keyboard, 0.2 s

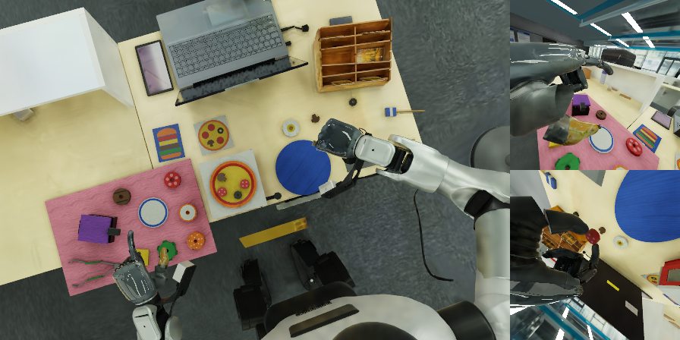R 193 1133 132, -7 98 17, -95 -11 30, 23, tips 28 111 125, 18 141 135, 2 107 74, -20 110 78, -39 109 74. L -269 1073 -121, 2 67 74, 68 53 -50, 96, tips 56 -84 126, 70 -188 119, 28 -105 68, 7 -114 72, -12 -119 68. Camera 1263, 0 100 6, 100 0 0

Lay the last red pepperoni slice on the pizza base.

R> a28 r3 s9 q1 j1 x16
